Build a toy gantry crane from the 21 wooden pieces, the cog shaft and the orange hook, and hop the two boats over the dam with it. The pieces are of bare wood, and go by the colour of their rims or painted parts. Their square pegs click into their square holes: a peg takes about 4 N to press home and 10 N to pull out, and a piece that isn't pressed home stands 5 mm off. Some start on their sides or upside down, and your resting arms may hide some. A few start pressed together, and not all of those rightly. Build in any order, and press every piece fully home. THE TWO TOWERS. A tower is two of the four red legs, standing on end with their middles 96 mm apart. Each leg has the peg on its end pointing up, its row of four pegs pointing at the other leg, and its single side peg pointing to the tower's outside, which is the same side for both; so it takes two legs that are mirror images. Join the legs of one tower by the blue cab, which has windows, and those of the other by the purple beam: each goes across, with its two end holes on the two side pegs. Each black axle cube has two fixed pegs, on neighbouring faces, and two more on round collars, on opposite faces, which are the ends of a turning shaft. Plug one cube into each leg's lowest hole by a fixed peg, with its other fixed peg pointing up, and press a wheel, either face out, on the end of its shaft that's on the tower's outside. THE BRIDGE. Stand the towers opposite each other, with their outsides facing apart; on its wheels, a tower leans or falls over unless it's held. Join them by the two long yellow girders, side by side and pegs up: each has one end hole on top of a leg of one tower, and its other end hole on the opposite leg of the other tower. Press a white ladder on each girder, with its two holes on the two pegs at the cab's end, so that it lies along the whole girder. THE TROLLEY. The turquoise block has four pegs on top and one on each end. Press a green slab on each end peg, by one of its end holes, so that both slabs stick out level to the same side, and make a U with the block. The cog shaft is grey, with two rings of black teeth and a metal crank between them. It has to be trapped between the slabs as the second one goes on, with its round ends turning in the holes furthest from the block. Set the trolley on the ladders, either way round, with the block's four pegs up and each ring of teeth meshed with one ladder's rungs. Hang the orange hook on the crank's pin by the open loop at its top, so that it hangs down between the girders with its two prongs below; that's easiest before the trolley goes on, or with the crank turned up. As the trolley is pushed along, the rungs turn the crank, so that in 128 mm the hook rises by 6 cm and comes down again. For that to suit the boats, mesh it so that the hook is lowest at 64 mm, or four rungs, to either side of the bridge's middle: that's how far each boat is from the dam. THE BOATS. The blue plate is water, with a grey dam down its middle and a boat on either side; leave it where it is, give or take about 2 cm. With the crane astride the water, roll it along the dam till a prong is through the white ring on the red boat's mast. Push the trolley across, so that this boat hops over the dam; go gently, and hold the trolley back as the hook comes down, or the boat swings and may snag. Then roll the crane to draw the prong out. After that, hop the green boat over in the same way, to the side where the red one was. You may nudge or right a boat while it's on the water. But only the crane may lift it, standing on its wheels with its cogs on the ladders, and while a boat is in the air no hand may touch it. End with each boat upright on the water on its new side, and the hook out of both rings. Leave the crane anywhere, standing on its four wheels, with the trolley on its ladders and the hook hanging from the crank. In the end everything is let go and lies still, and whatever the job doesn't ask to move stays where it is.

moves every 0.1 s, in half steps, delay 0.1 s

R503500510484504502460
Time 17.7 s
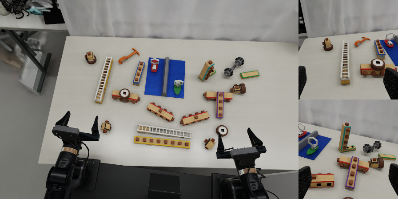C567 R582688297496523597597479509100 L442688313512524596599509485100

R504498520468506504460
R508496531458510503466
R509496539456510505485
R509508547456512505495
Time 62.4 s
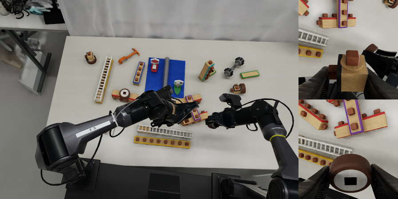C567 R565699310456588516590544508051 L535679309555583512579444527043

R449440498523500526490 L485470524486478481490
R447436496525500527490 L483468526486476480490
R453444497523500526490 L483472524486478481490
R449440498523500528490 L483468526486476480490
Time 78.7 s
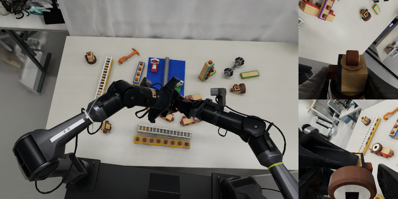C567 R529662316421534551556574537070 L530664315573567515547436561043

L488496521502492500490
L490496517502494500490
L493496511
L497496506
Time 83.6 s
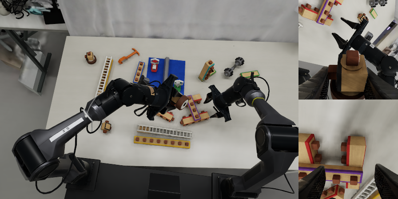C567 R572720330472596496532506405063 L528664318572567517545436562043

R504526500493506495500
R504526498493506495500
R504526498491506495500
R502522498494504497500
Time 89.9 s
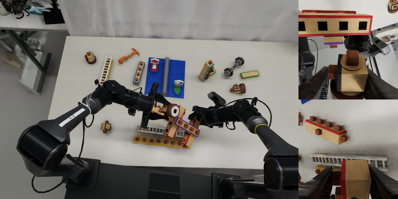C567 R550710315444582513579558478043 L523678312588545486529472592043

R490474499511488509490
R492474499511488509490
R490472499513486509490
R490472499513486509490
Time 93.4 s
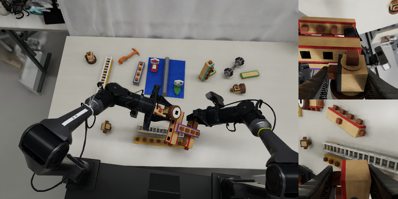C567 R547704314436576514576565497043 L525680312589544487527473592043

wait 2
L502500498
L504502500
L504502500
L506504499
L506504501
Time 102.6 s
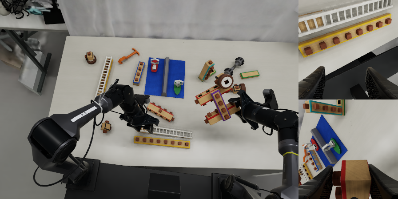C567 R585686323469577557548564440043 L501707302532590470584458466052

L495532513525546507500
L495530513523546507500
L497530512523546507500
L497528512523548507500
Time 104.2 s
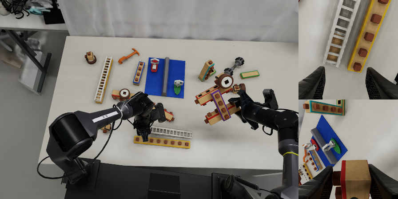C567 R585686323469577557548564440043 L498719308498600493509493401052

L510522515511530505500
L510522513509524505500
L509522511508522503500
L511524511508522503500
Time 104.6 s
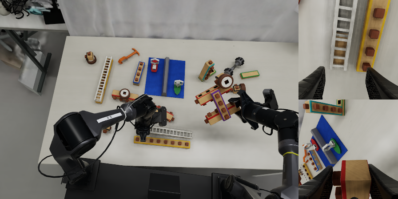C567 R585686323469577557548564440043 L498722310495600498495497400052

L509520507506516503500
L506516503504510504500
L504510502502506502500
L504510502
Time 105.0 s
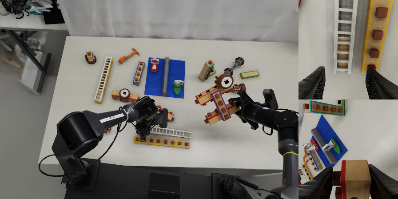C567 R585686323469577557548564440043 L499723311494600500490499401052

L504510502
L504510502
L502508502
L502504500
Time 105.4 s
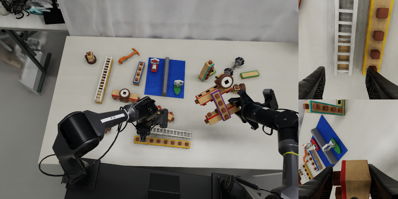C567 R585686323469577557548564440043 L499724311494600501489500401052

hold
hold
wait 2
L500514504
L501526506502502500500
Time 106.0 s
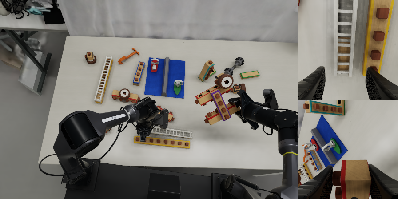C567 R585686323469577557548564440043 L499724311494600501488500401052

L501538506
L496540504
L496534502
L496522500
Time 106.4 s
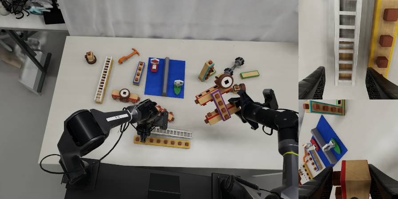C567 R585686323469577557548564440043 L499731312494600502487501401052

L496518500
L496516500
L496518500
L496516502
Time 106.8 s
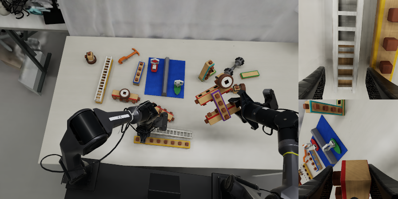C567 R585686323469577557548564440043 L499733312494600502486501401052

L496516502
L496516502
L494512501
L494508501
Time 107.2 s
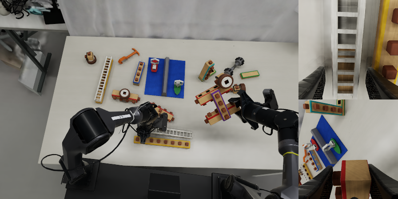C567 R585686323469577557548564440043 L499736312494600502486501401052

L494504501
L496504502
L496502502500498500460
L496502500500498500460
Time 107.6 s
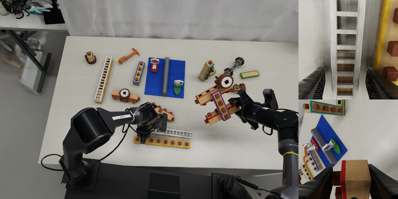C567 R585686323469577557548564440043 L499736312494600502486501401037

L496500500500498500463
L494500501498498502470
L496500500498498502470
L498500500500498500470
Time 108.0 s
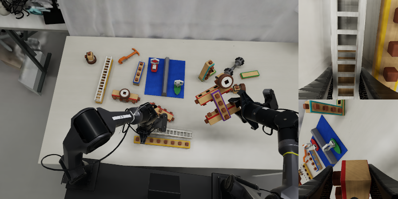C567 R585686323469577557548564440043 L499736312494600502486501401031

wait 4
L496480496
L495460493
L493444471499498494490
L490436449497498490490
L490456447497498490490
L497476452497498492490
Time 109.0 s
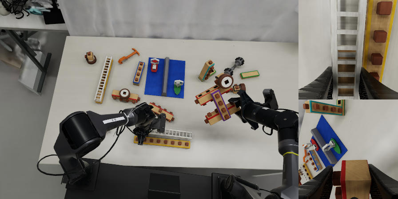C567 R585686323469577557548564440043 L497728307497600502487502401031

L500490464497498494490
L503494471497498494490
L505494475499498492490
L507492477499498490490
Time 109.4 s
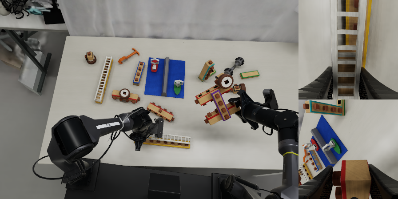C567 R585686323469577557548564440043 L495728302497600500487500401031

L510492479501500490490
L510492483501500492490
L511492489501500492490
L511492493499498494490
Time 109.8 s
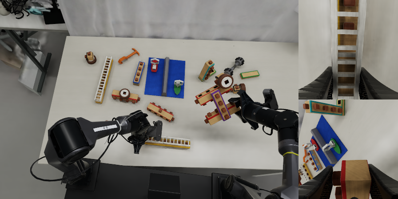C567 R585686323469577557548564440043 L494728300499600500487500401031

L511492495499498494490
L512492497
L512492497
L510494497
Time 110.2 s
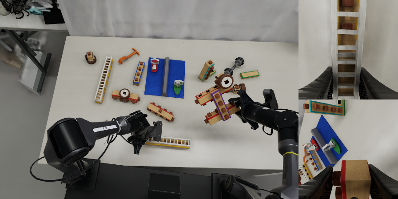C567 R585686323469577557548564440043 L494728299499600500488500401031

L508494499
L506496499
L504498500
hold
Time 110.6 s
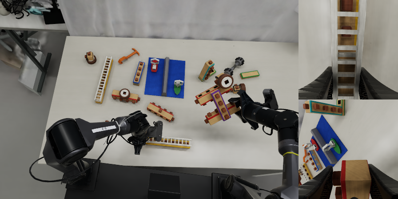C567 R585686323469577557548564440043 L495727299501600500488500401031

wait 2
L504500504
L506500503502500496490
L504504502
L502508502
L496510498
L492514497
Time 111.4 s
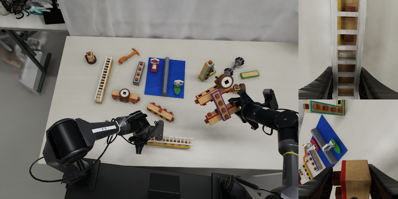C567 R585686323469577557548564440043 L497727300504600501489502401031

L492512497
L492510497
L491510495
L491510495
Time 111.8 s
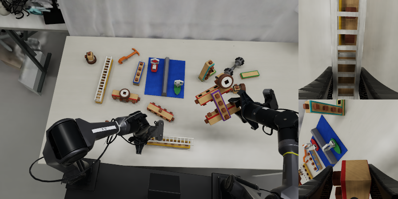C567 R585686323469577557548564440043 L497728300505600502489502401031

L492510497
L492510497
L494508497
L496506498
hold
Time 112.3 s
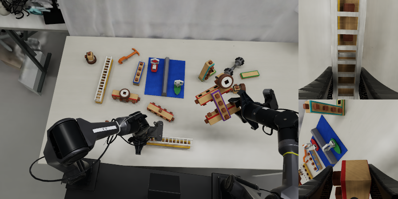C567 R585686323469577557548564440043 L496729299503600501489501401031

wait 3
L498502500500500502490
L496504500
L496504500
L498506500
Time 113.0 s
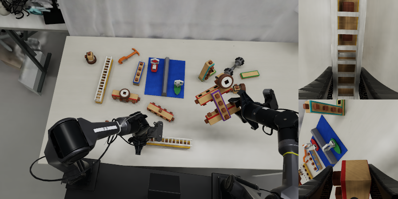C567 R585686323469577557548564440043 L496729299503600500489501401031

L498506500
L498506500
L500506500
L500506502
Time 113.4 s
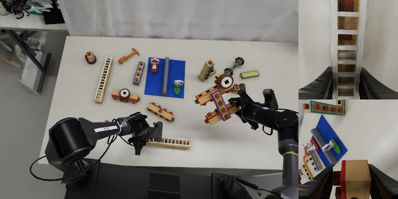C567 R585686323469577557548564440043 L496730299502600500489501401031

L500508502
L500510500
L500508500
hold
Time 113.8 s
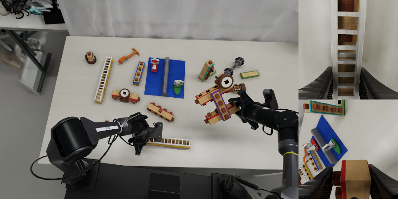C567 R585686323469577557548564440043 L496732299502600500489501401031

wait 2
L500508500
L500512500
L491522495499502506490
L483528492497502508490
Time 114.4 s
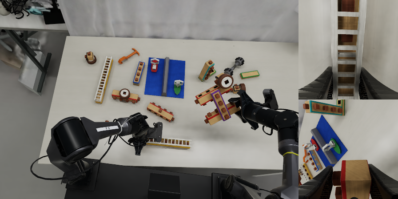C567 R585686323469577557548564440043 L496732299502600501489501401031

L479532488495502511490
L476532487495502511490
L472532485493502513490
L468536484494502515490
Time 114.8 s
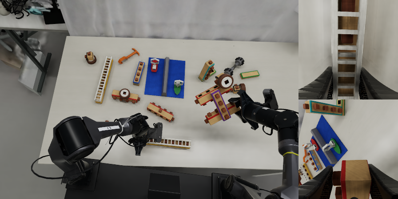C567 R585686323469577557548564440043 L496733299502600500489501401031

L466538482492502515490
L464542482492500517490
L466540482492502517490
L468538484493500511490
L468536484493502507490
L468536484493502511490
L468536482494502517490
L468534484494502521490
L468534484495502525490
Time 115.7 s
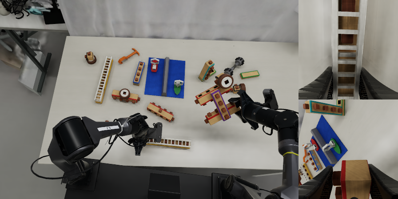C567 R585686323469577557548564440043 L496733299503600500489501401031

L466536482492502519490
L463536480491502513490
L466536482491502511490
L468536484493502511490
